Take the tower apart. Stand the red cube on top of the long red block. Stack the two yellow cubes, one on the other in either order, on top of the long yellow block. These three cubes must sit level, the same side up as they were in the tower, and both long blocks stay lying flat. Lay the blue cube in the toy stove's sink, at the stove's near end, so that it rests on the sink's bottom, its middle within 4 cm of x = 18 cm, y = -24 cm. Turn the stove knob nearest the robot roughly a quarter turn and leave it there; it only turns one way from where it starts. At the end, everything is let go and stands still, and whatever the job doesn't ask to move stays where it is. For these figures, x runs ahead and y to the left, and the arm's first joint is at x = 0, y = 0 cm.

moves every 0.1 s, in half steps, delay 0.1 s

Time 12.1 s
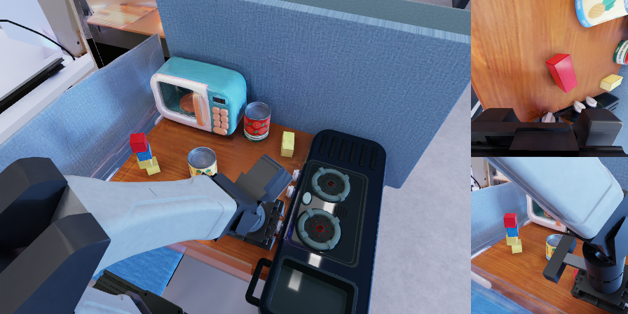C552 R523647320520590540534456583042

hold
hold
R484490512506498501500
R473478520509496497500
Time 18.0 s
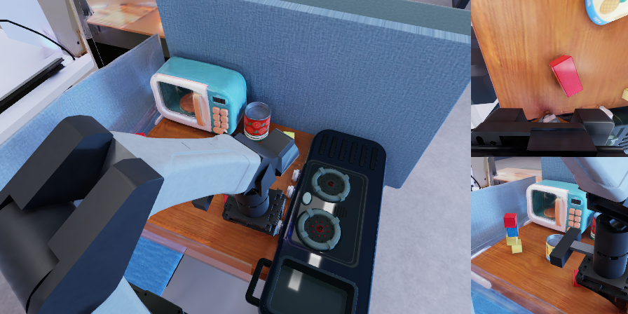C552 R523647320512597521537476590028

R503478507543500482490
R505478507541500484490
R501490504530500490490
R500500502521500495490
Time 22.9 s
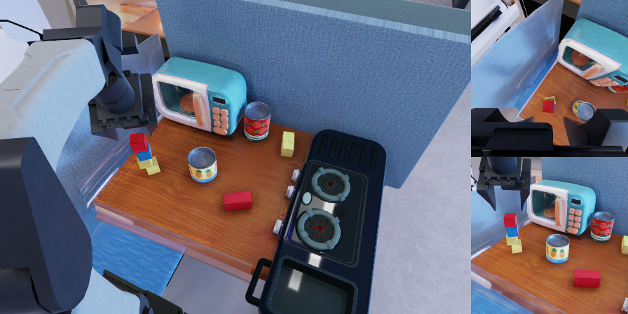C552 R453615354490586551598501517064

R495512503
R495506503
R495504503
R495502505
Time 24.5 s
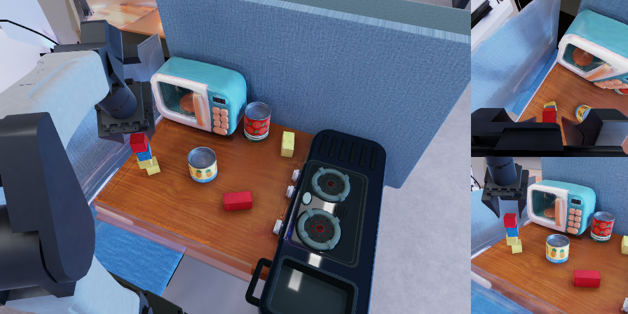C552 R451624359494586551599500513056

R499516504498502500495
R500508502
hold
hold
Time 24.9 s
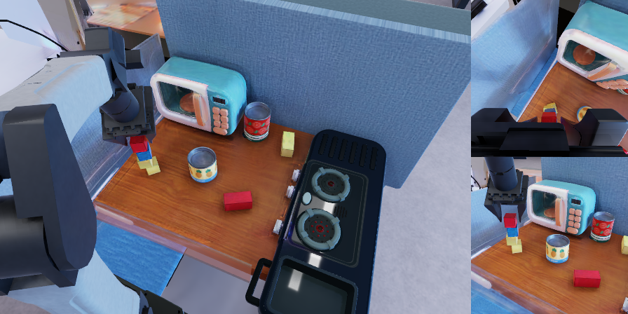C552 R451626360494586550599499513050

R500504500500500500495
R500504500500500500495
R500504498
R500504500
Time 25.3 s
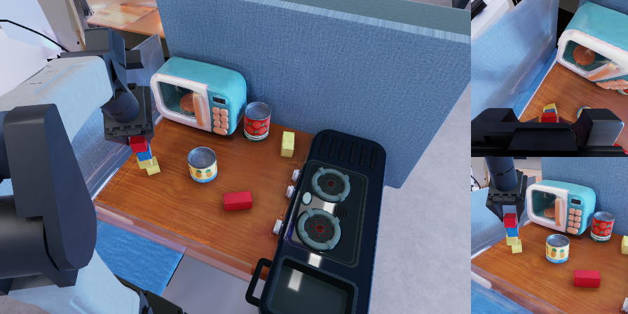C552 R451626360494586551599499512044

R500502500498498500472
R500502500498498500472
R500500500500498500486
R500498500500500500492
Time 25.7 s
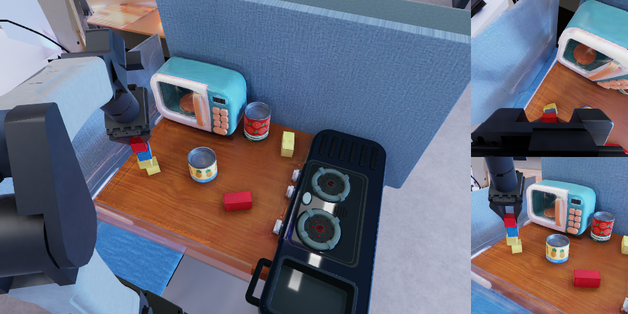C552 R451626360494586550599499512026

R500500500500500500492
R500498500500500500492
R499480510506500501490
R497460518510500501490
R508442515512502502490
R518424513516502502490
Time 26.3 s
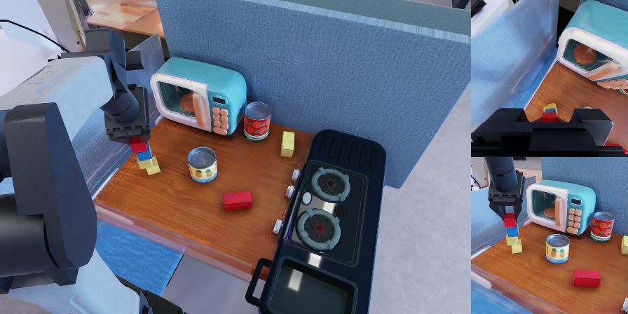C552 R451625360494586550599499512026

R537440494512502502490
R555458474508502499490
R548464475508502499490
R552478465
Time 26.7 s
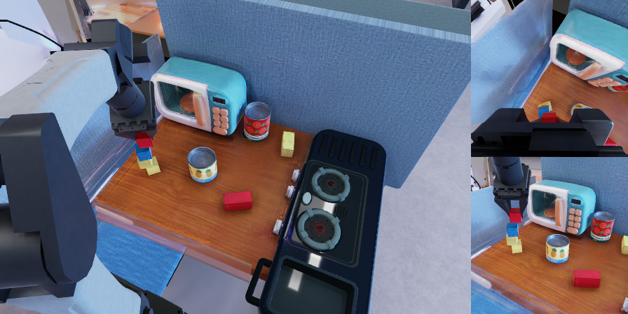C552 R458621358497585552600498509026

R561488459
R565488457
R567488458506496501490
R565490457506494501490
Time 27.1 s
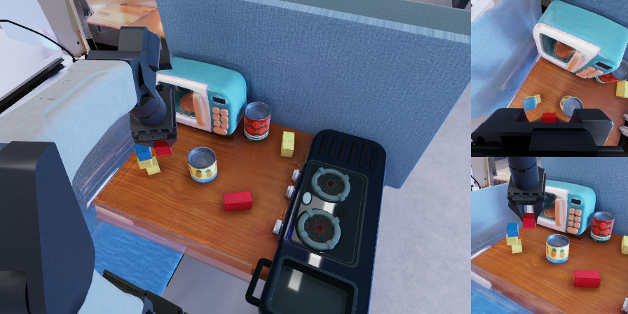C552 R469622353498586551600498507026

R565492457506496501490
R567494460506494499490
R567498458506494499490
R565498461506494499490
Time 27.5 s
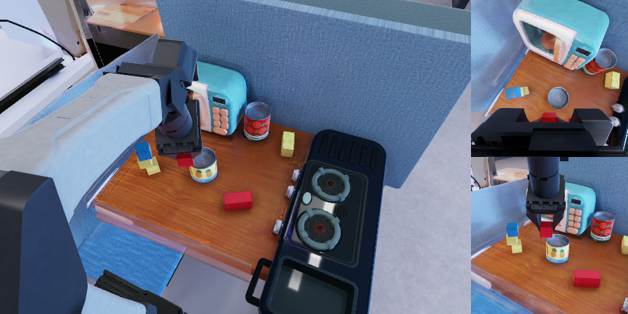C552 R480624347499586551600498505026

R562508463504492501490
R560516467502490502490
R560524467502490502490
R538516479502490502490
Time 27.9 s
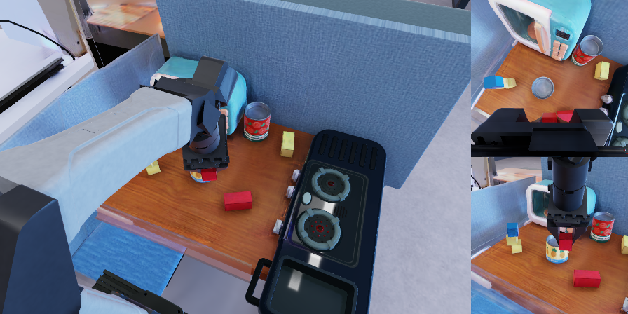C552 R493627339499587550600498504026

R533522483502490502490
R532520489504492503490
R537522485504494503490
R532520487504494501490
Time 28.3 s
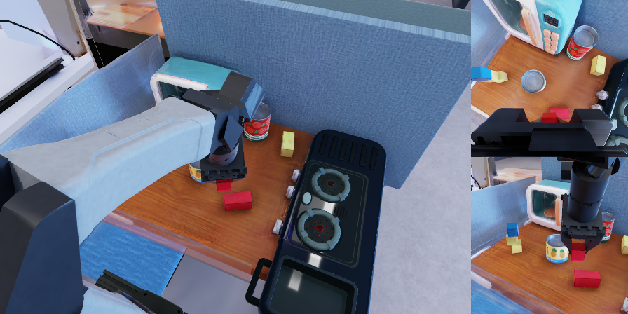C552 R499631336498587549600499506026

R526514492504494501490
R515508494504494501490
R510510500504496501490
R508512503
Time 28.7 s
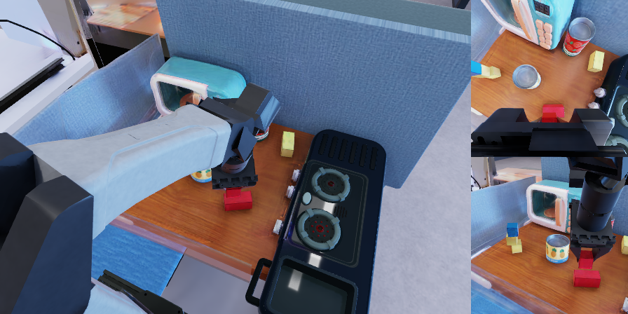C552 R502633335497587549600499507026

R506516501
R506516499
R506516499
R508514501
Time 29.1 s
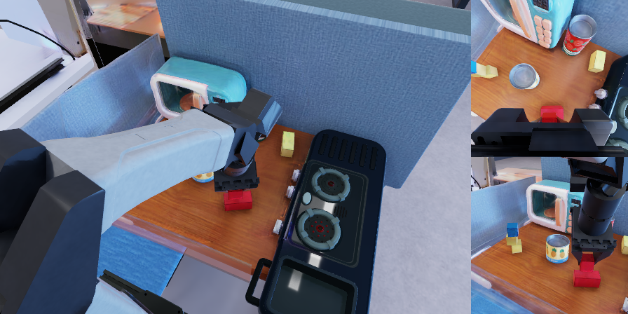C552 R503636336497587549600499508026

R504508501
R502504498
hold
hold
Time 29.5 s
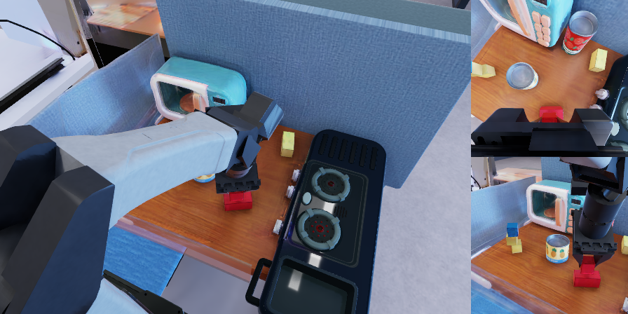C552 R503637335497587549600499508026

hold
hold
hold
hold
R500496502
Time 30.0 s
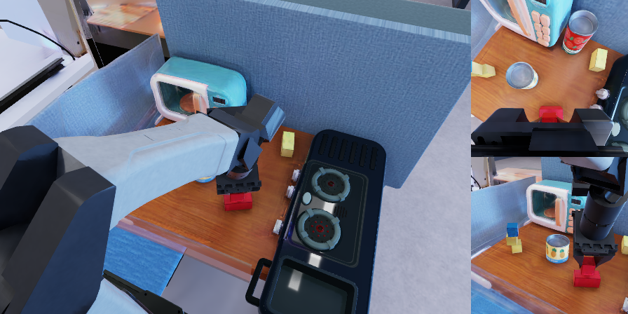C552 R504638335496587550600500508026

R500496502
R502496502
R502496500
R502496500
R506504503
R507512505
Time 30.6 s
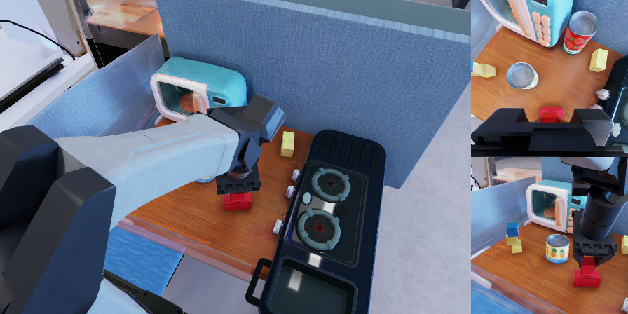C552 R504637336496586550600500508026

R506518503
R500526498
R499526496495500503490
R499520494495500503490
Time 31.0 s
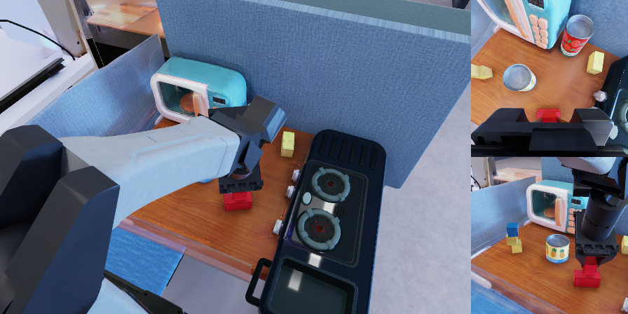C552 R505639337497586552600498508026

R499516496
R498514498
R496514497
R497514495
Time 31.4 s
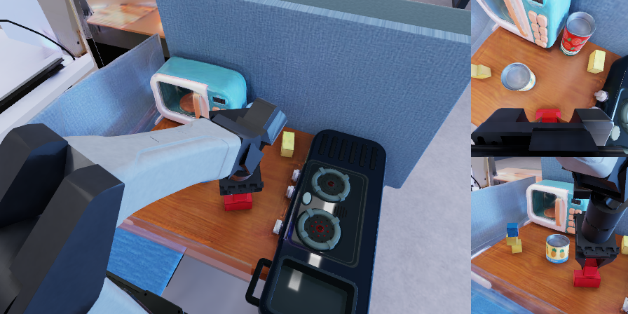C552 R505639336497585552600498508026

R497514495
R498514498
R498512498495500503521
R498506498498500502521
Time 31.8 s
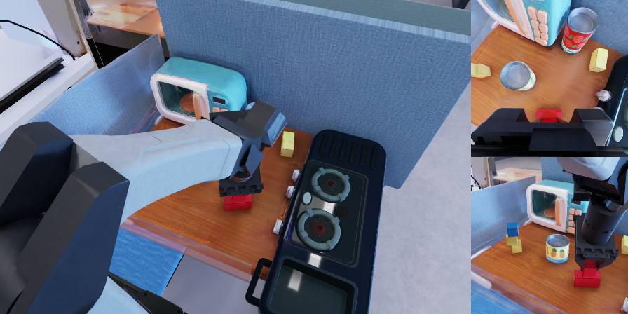C552 R505641336497586551600499508028

R500502500500500500515
hold
hold
hold
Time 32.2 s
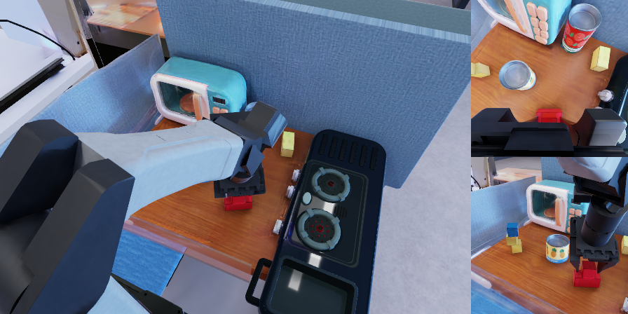C552 R505641336496586550600500508046

hold
R507472509507498495500
R515444519514498490500
R516432515514500490500
R515422508511500492500
R502406510511498492500
R488396512511496492500
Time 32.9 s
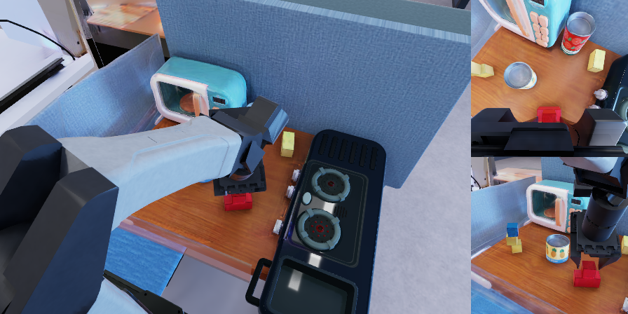C552 R505637335496586551600499508046

R456388524513494492506
R430386536513492494506
R417404540511492496510
R424424537509498495506
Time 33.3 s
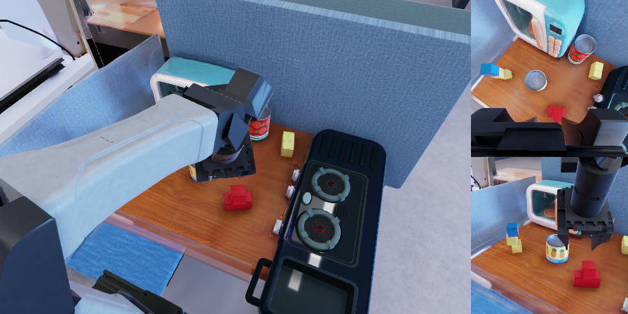C552 R496624337493585553599499515054

R428438532507500497500
R448448522507504497500
R449456527505504497505
R443464530503502496505
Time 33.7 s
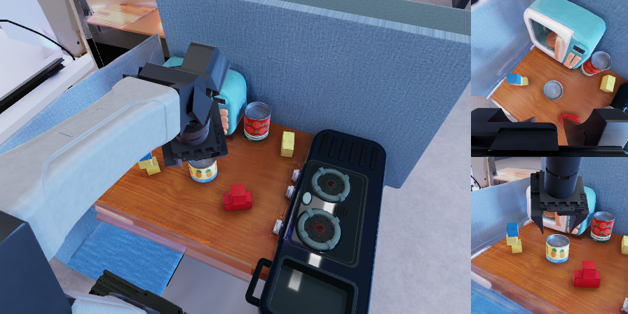C552 R484620342490584553598499520060

R428468536502498498500
R445474528
R447478530500504498500
R442480536500502498500
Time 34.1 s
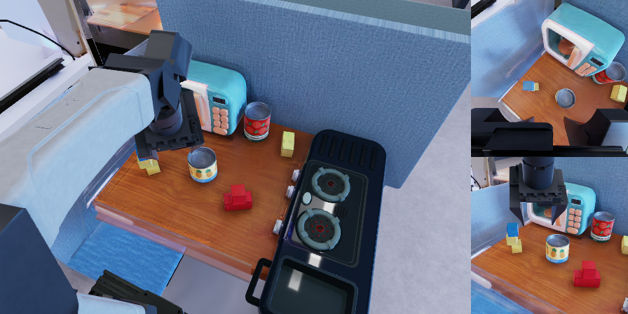C552 R472618346487585552597500525064

R429478544502500498500
R450476535
R454482538507506497500
R457486542509506497500
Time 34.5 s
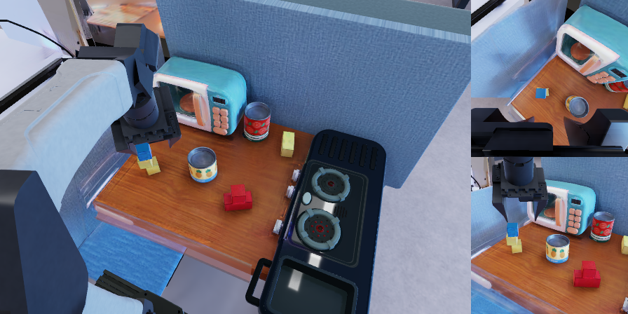C552 R461618350485586550596501528064

R451492543507504497500
R460492536504506499500
R476496527504506499500
R489498521504506499500
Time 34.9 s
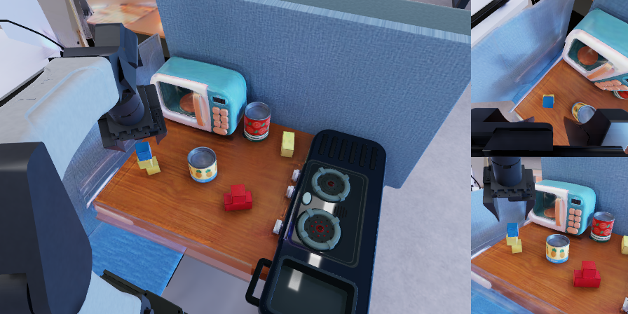C552 R454621354484586549596501529064

R494500515503506496500
R495508509
R493512505
R495516503498504498500
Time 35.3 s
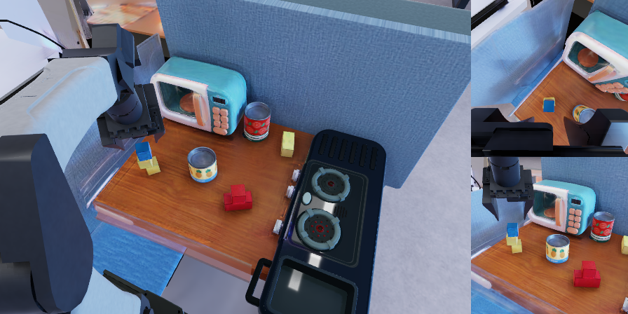C552 R454621356485585551596500528064

R496522497494504497500
R496520497494504497500
R496516497
R496508497
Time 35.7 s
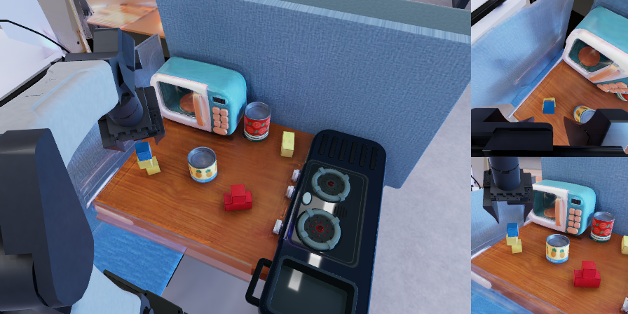C552 R453624355485586549596500528064

R496506499
R496504499
R496504499
R496504499
R498504500
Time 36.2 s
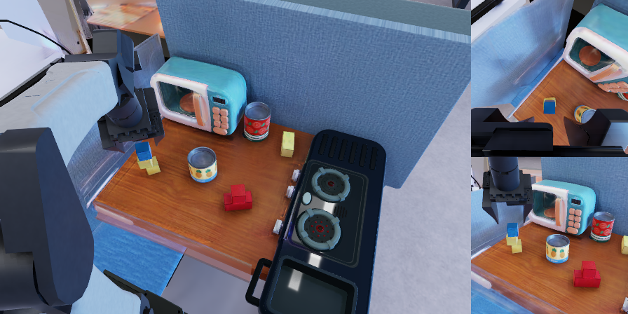C552 R453624355486586549596500527064

hold
hold
hold
hold
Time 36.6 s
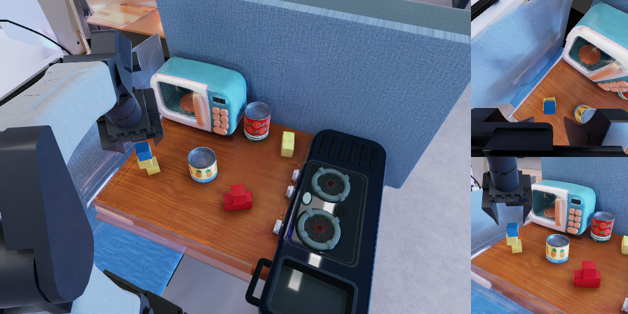C552 R453624355487586549596499526064

R499514508
R498530514500502500500
R495544517498502500493
R494548515496502499493
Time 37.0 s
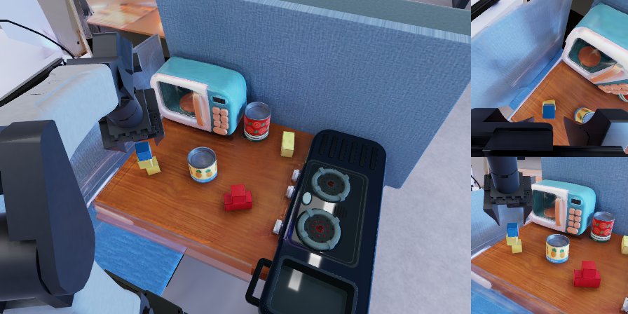C552 R453627357487586550597499526061

R496536514498502500495
R497526510
R499514506500500502495
R499506504
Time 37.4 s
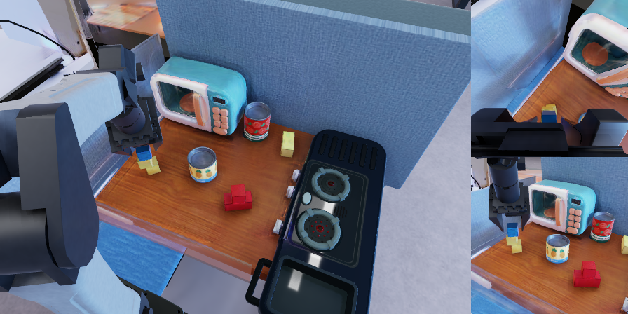C552 R452633360488586549597499525051

R500504500
R500502502
R500502500500500500496
R500502500
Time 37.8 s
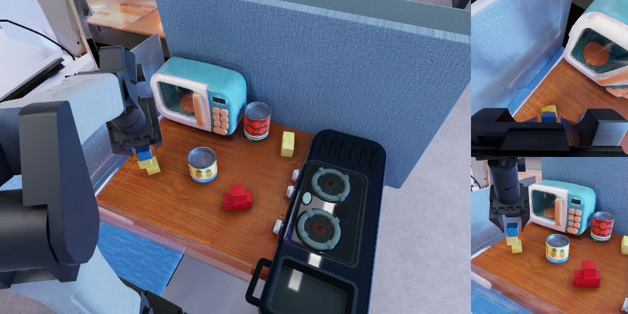C552 R452634360488586549597499525049

R500502502500500500495
hold
R500502500500500500472
R500502500500500500475
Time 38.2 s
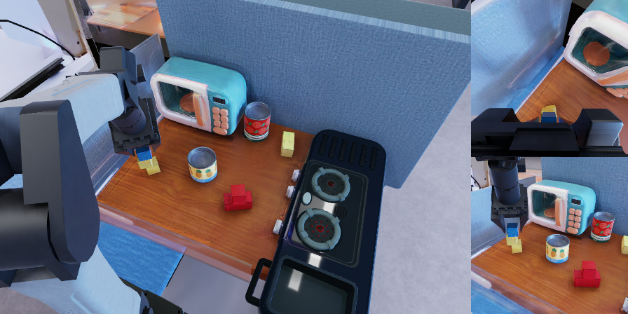C552 R452634360488586549597499525029

R500500500500500500488
R500500500500500500492
R500500500500500500492
R500500500500500500492
R498476512506500501490
R497452522512500502490
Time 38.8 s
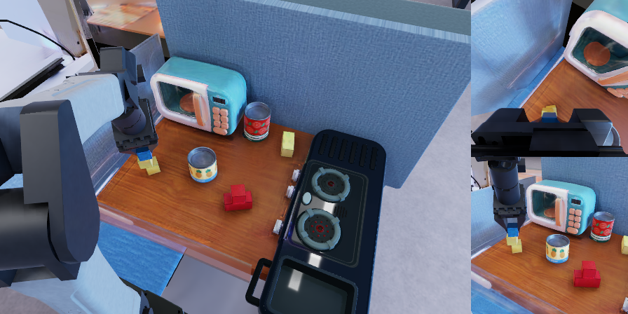C552 R452634360488586549597499525026

R507438519514502502490
R516422517516504502490
R530430488512504502490
R544438466508506499490
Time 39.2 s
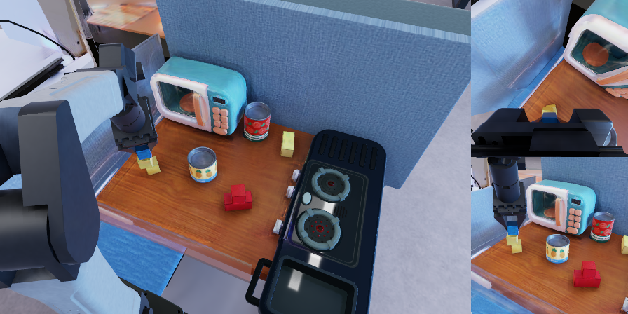C552 R453631359488586549597499524025

R536448473508504499490
R542460462506502499490
R550468449504502501490
R555466444
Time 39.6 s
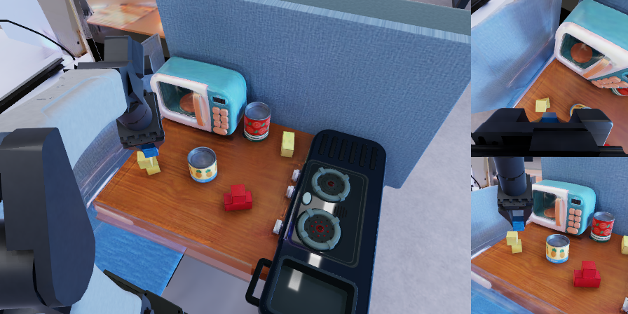C552 R460627353491586550598499519025

R554458448506502499490
R553460445506500499490
R556464440
R541472456506498499490
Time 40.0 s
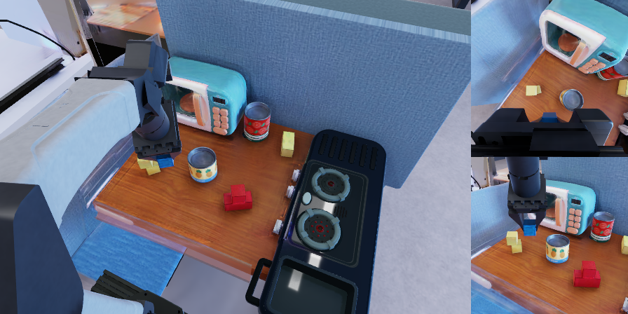C552 R471622344494586551599498514025

R541474456506496499490
R544476448504496501490
R556474438504500501490
R539474457508496499490
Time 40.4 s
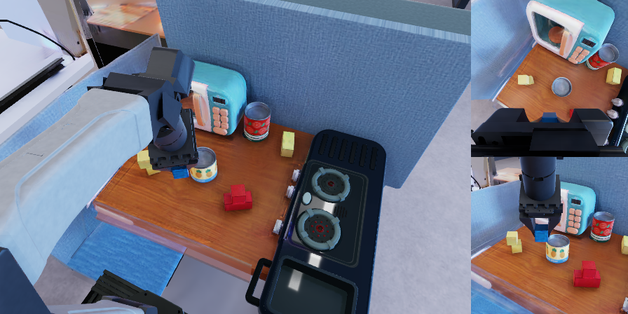C552 R478621337496586550599498511025

R537476457509494497490
R542480448504494499490
R554480437504498499490
R539482457507496497490
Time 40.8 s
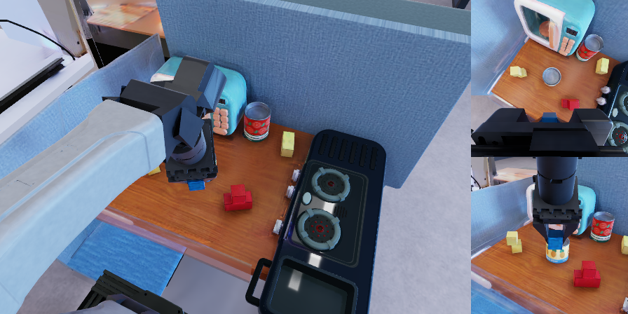C552 R487619329497586551600499508025

R538474463509492495490
R544470460509494493490
R559462454509496491490
R549458471514494490490
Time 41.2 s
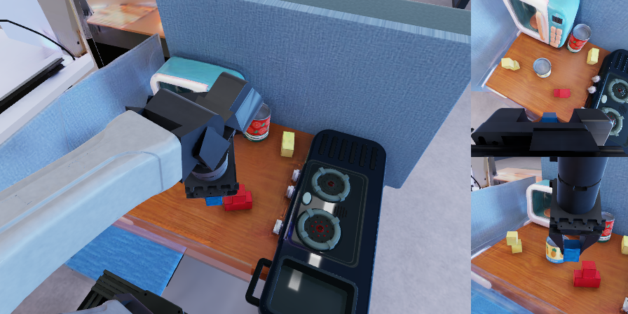C552 R496618319499587549600499504025

R551464471512492490490
R557470468509494491490
R565478457505496495490
R555482470505494495490
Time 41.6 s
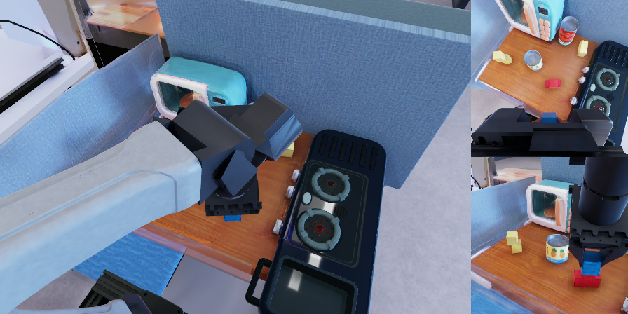C552 R504618311500587549600499501025

R555484470507492493490
R560482465507492491490
R569482456507496491490
R557480468507494491490
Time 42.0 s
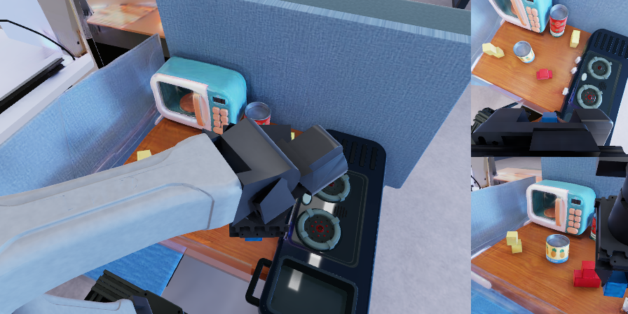C552 R513620303500587549600501499025

R557484468508494489490
R562488465508494489490
R570494454505496491490
R556492466505494491490
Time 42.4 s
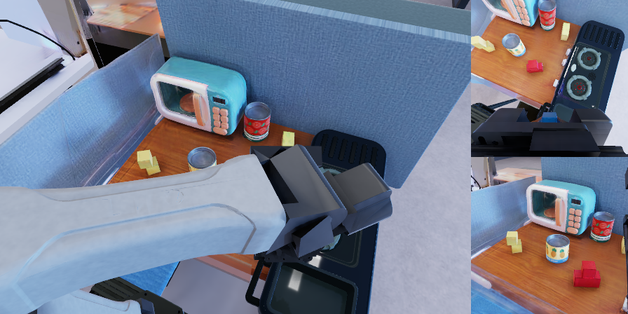C552 R520621297501587549600500497025

R555500470505494491490
R559508470506496489490
R568520462505498491490
R556510474504498488490
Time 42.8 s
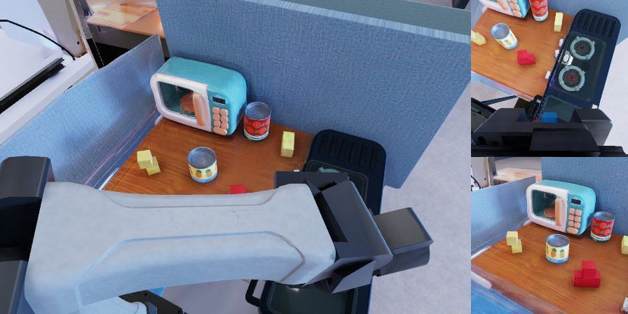C552 R528626290501587549600501496025

R541518484503496490490
R529522492505496491490
R520534489505496497490
R506540489
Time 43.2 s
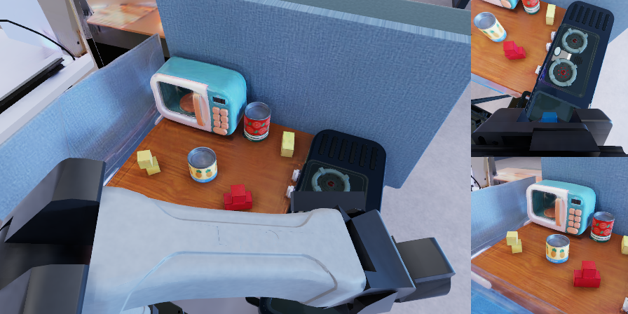C552 R534632286503587550600498496025

R503534492502498502490
R505524495
R505518497
R505516497
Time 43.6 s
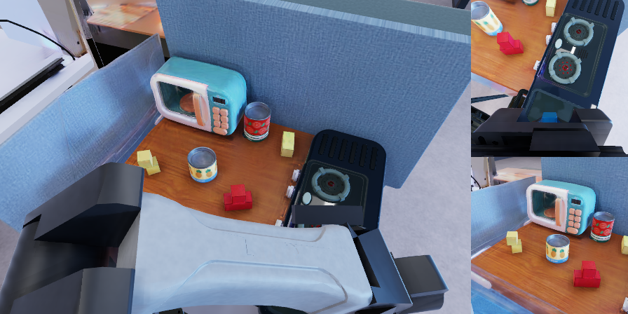C552 R534638285502587549600500496025

R505514497
R507514497
R507514497
R507514497
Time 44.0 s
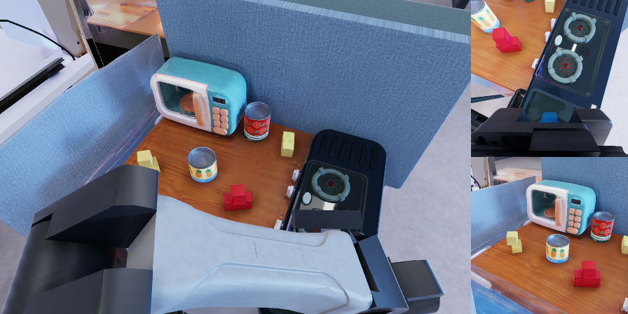C552 R535640285502587549600500496025

R503508496
R503502496
R504498499
R504498499
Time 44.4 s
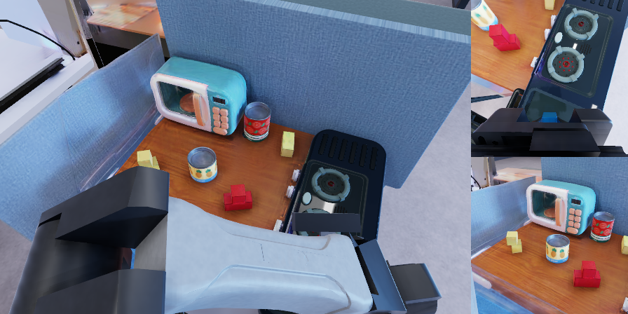C552 R535642285501587549600500496025

R504498499
R504498499
hold
hold
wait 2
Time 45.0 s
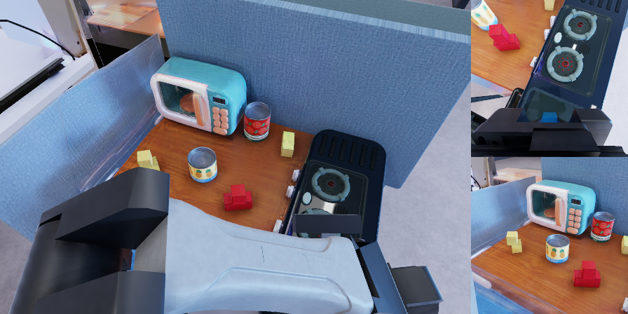C552 R535642285502587550600500497025

hold
hold
R504506501
R506514501
R504518501
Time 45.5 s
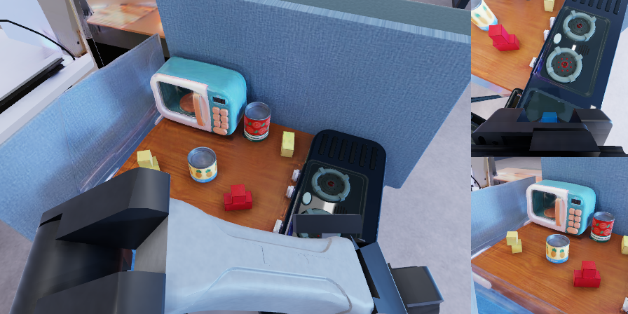C552 R536642285503586551600498497025

R500520500
R498514500
R496510499
R496506499
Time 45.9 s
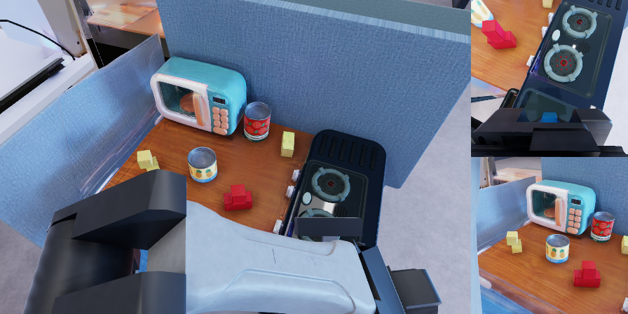C552 R537645285503586550600499497025

R498504500
R498504500
R498504500
R498506500
R498506500
R498504500500500502522
